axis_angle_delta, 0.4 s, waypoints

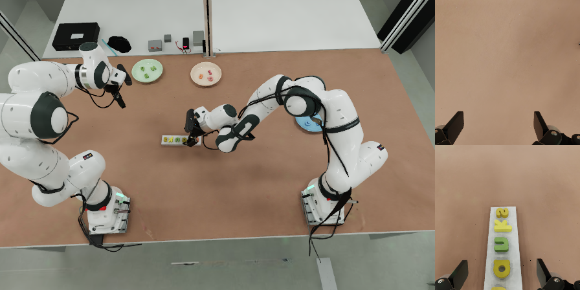R 322 157 54, 6 69 -72, 100 -7 1, 89. L 470 476 185, 0 0 -100, -86 -51 0, 89. Camera -311 2 1197, 45 -2 -89, -4 -100 0

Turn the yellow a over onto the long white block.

right position: -0.3 -0.8 5.3; rotation: -0.99 0.14 -0.05 14.5; gripper: 8.9
left rotation: -0.65 -0.65 0.40 0.1; gripper: 8.9
